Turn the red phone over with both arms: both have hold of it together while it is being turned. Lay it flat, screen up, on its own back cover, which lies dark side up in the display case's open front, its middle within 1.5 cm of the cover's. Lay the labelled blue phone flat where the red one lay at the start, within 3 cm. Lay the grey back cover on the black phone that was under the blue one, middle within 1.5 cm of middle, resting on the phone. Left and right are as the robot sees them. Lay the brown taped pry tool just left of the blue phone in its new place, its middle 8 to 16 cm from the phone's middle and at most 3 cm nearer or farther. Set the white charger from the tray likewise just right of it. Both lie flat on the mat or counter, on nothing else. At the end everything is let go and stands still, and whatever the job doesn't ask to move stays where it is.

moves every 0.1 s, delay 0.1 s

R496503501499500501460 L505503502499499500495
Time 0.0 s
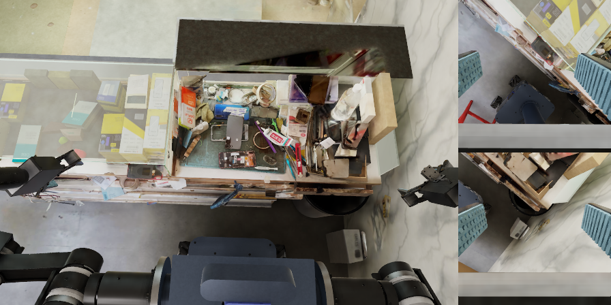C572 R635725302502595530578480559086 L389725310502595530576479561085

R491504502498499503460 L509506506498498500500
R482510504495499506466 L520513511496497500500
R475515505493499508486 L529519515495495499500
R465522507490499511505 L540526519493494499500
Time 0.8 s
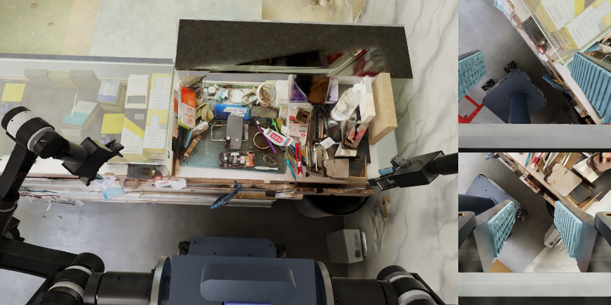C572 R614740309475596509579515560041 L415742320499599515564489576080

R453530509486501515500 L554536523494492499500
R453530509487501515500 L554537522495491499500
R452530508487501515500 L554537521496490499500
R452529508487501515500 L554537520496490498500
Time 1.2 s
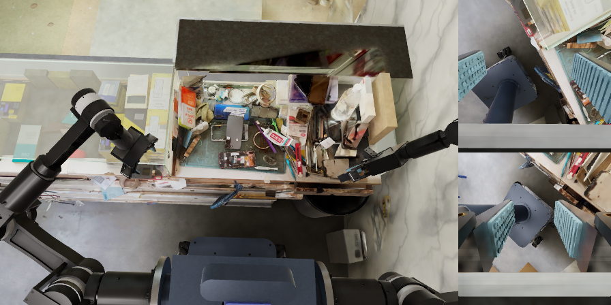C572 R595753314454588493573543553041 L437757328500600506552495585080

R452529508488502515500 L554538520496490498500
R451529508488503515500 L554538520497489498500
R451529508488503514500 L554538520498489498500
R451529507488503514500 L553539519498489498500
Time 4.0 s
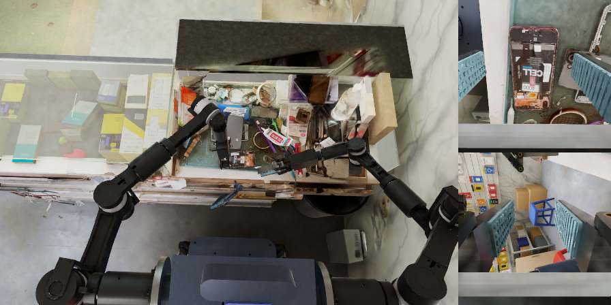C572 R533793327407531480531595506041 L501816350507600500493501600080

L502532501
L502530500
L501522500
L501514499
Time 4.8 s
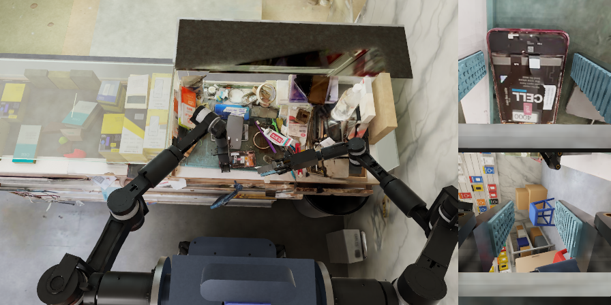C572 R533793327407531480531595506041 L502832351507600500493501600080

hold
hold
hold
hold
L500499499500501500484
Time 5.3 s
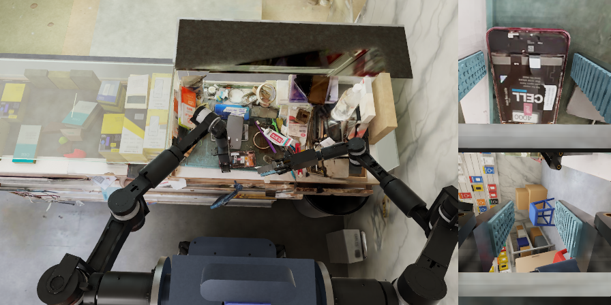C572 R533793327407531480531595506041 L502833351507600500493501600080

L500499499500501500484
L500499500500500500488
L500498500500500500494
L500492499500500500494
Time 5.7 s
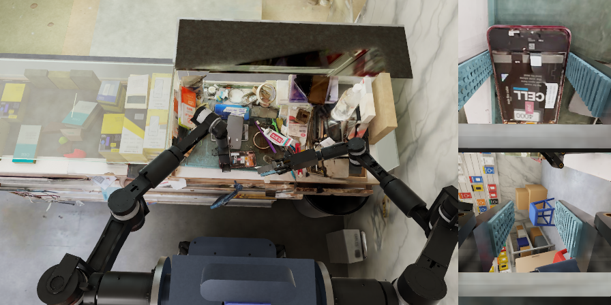C572 R533793327407531480531595506041 L502832351507600500494501600071

L500486499500500500494
L501480496500497499504
L501477493500493498500
L501476489498484497500
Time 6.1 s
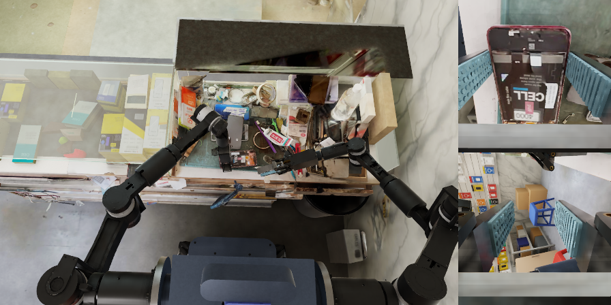C572 R533793327407531480531595506041 L503826349508600500490501600071

L502476486497477496500
L503477481497472495500
L504478478496469495500
L504480477496469495500
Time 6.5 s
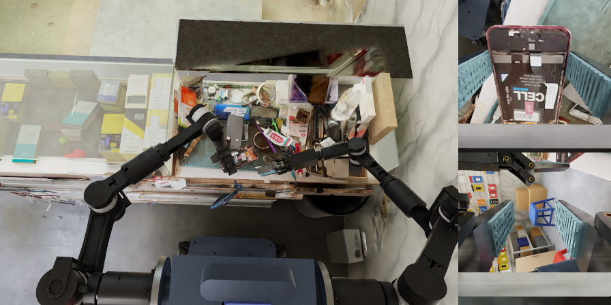C572 R533793327407531480531595506041 L504817342514599499454507588071

L505482476497469494500
L505484475497469494500
L505485475496469494500
L506487473496469494500
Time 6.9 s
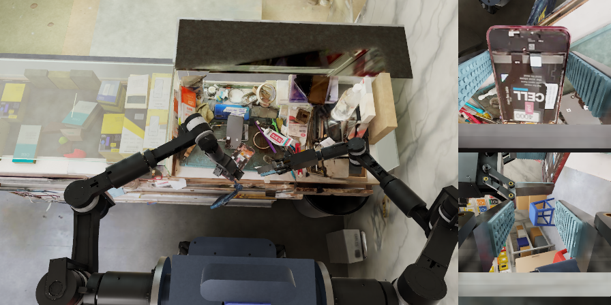C572 R533793327407531480531595506041 L506809332522598502418517555071

L507488472496468495500
L508490471497469495500
L509491471497470495500
R496502498 L508494473498475496500
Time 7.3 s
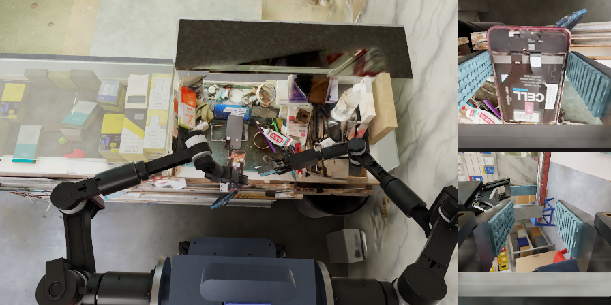C572 R533793327407531480531595506041 L510805319527596508404526508071

R491504497 L508496476498480496500
R479509495 L506498483499488497500
R470513492 L504499489500493499500
R466514490 L501500495500497500500
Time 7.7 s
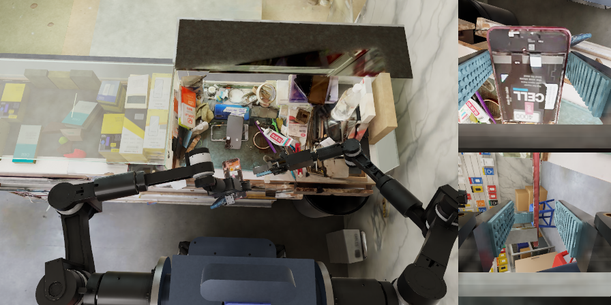C572 R527795327407531481531595506041 L512803312528595513407530481071

R467513491
R476509493
R484506495
R493503498
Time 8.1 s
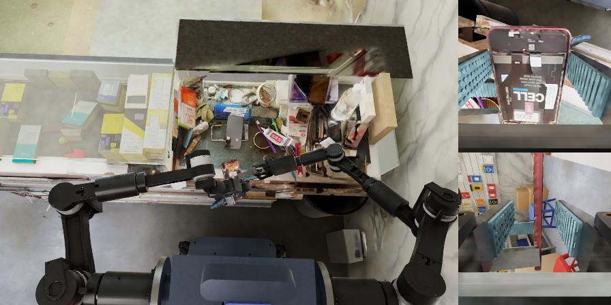C572 R515799323407531480530595506041 L512803311528595514407530480071

R498502499
hold
hold
hold
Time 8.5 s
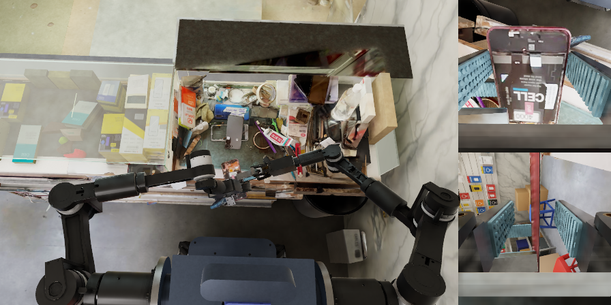C572 R514800323407531480530595506041 L512803311528595513407530480071

hold
R500500500500500500460
R500500500500500500460
R500500500500500500471
R500501501500500500491
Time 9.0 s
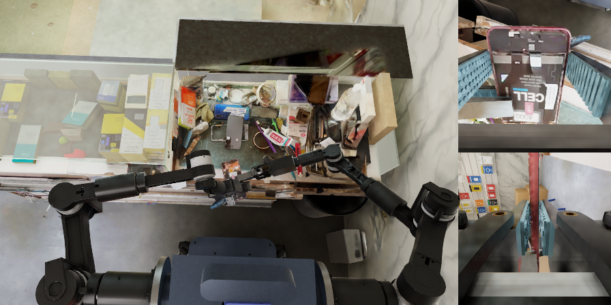C572 R514800323407531480530595507009 L512803311528595513407530480071

R500500500500500500493
R500500500500500500493
R500500501500500500493
hold
L501499500500500500514
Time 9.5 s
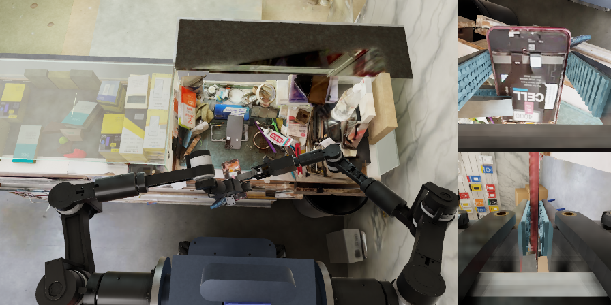C572 R514800323407531480530595507008 L512803311528595514407531480071

L500499500500500500511
L498495499500499500509
L497490499
L494489498500502495500
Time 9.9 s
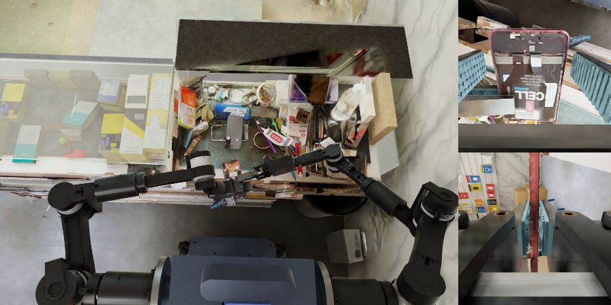C572 R514800323407531480531595507008 L512802310528595514407530480079

L491490498499505490500
L485493501498506483500
L483494502498508477500
L480497504497506476500
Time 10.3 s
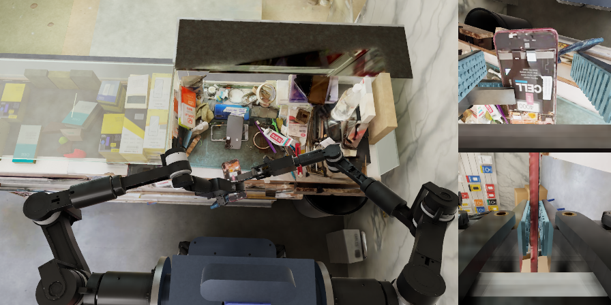C572 R514800323407531480531595507008 L508798310547588508413548490079

L482500504496504477500
L484502505496502478500
L486504505495501479500
L487505505496500480500
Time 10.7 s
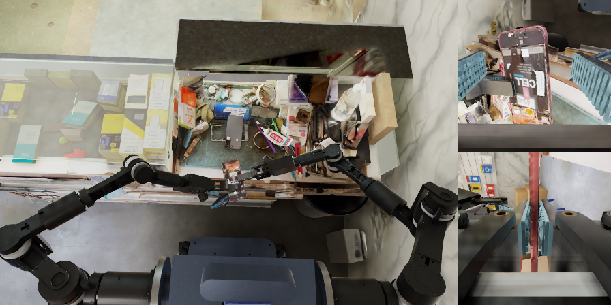C572 R514800323407531480531595507008 L503797310574567499433574496079

L489504505496499479500
L489506506496498477500
L489507507497496475500
L490508508499493472500
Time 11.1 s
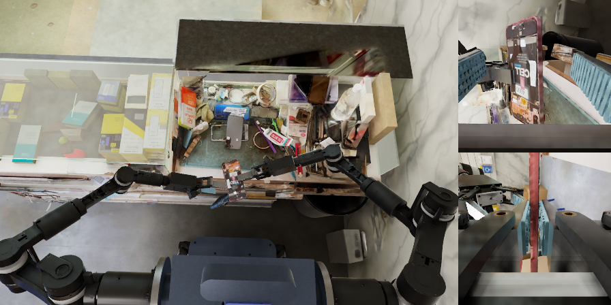C572 R514800323407531480531595507008 L498799313592540497460592495079

L492508508500491469500
L497509510503489468500
L502508510506487468500
L509506508505489474500
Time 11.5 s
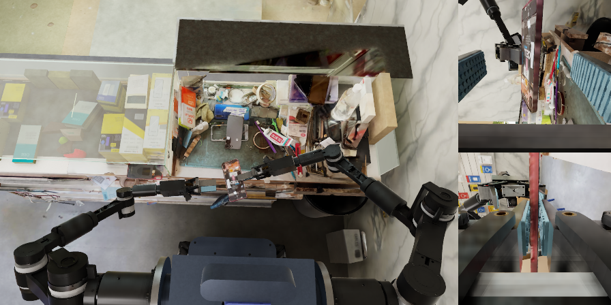C572 R514800323407531480531595507008 L494802318599496510505600498079

L513503505505492480500
L512500503504495488500
L509499501502498493500
L504499501501499497500
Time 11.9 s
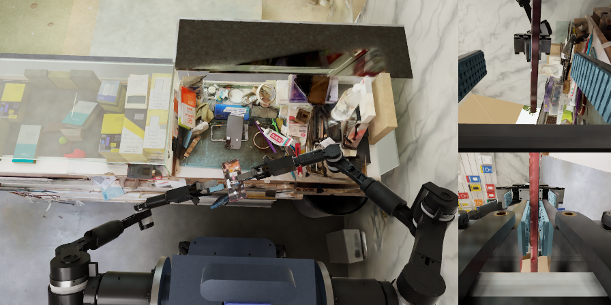C572 R514800323407531480531595507008 L499804319594470519529596506079

L502499501
hold
hold
hold
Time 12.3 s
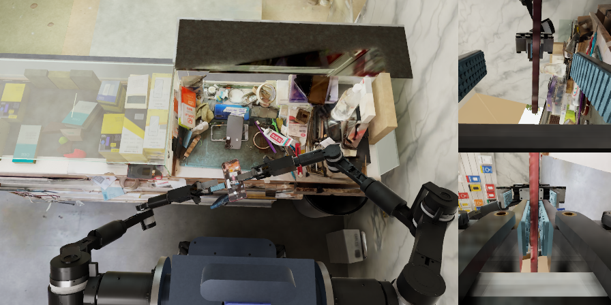C572 R514800323407531480531595507008 L499803320593469520531595507080

hold
L506502502500500500460
L512504503500500500460
L512501502500500499460
L508498502500500499460
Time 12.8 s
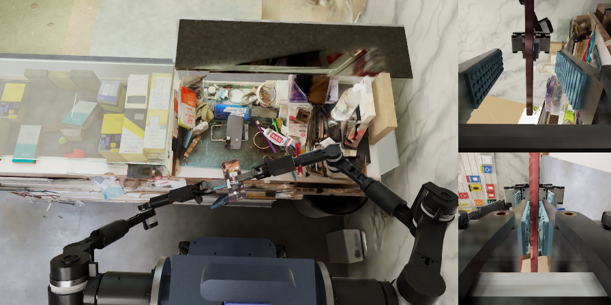C572 R514800323407531480531595507008 L502805320593469520530595507043

L503498501499500500467
L501500500499500500481
L500500500500500500492
L500500500500500500492
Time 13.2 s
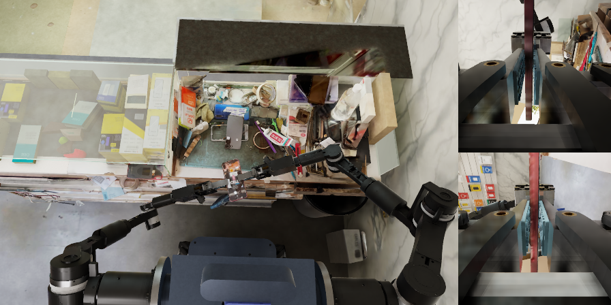C572 R515800324407532480531595506008 L503804321593469520531595506008

L500500500500500500492
hold
R501500500495502499493 L500500500496502499492
R501500500491503498493 L500500500491504498492
R500500500483505496493 L500500501483506496492
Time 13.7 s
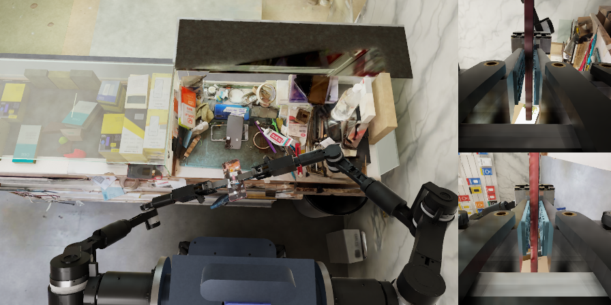C572 R514800324407531480532595501008 L503804321593469520532595501008

R499500499477508494493 L500500500477508494492
R500500499470510492493 L500500500470510492492
R500500500464512491493 L500500500464511492492
R500500500459513490493 L500500500459513490492
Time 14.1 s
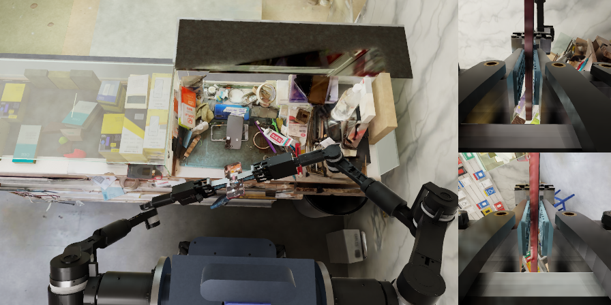C572 R515800324407532481537583459008 L503804321593469520537583459008

R500500500456515489493 L500500500456515489492
R500500499455515489493 L500500500456515489492
R500500499455515489493 L500500500455515489492
R500500500455515489493 L500500500455515489492
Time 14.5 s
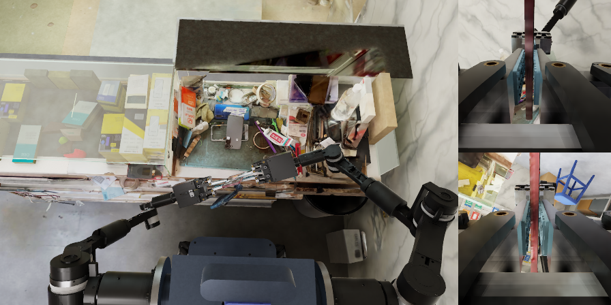C572 R515801323407532481530531410008 L503804321593469520530531410008

R500500500455515489493 L500500500455515489492
R500500500455515489493 L500500500455515488492
R500499500455515489493 L500500500455515488492
R500499500455515489493 L500500500455515489492
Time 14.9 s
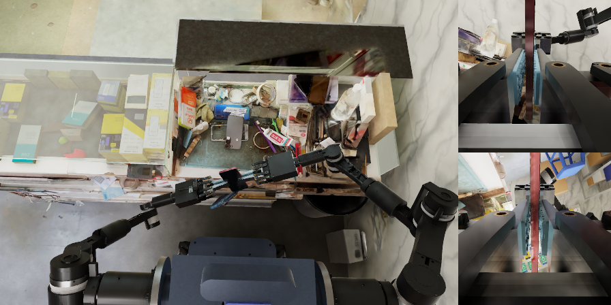C572 R515801323407532480506460409008 L503804321593469520506460409008

R500500500455515489493 L500500500455515489492
R499500500458514490493 L500500500459514490492
R500500500462512490493 L500500500463513491492
R500499500469510492493 L500500501469510492492
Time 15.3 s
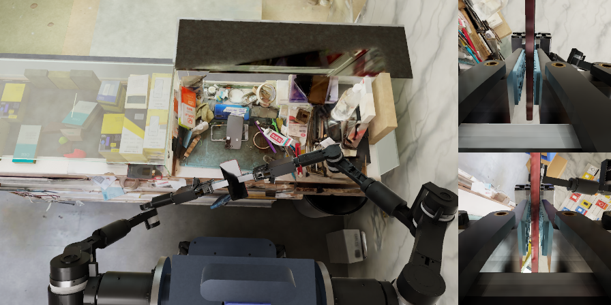C572 R515801323407531480480413455008 L503804321593469520480413455008

R499500500474509494493 L500500500474508493492
R500500500481506496493 L500500500482506495492
R500500500488504497493 L500500500489504497492
R500500500494502498493 L500500500494502499492
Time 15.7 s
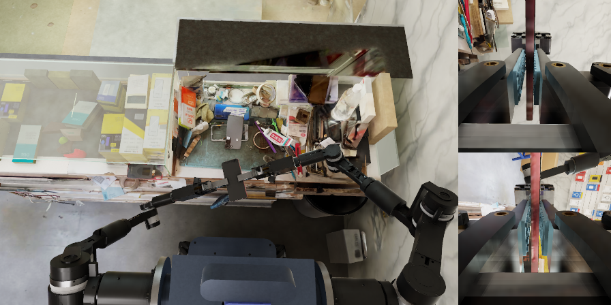C572 R514800323407531480470405490008 L503804321593468520470405490008

hold
hold
hold
hold
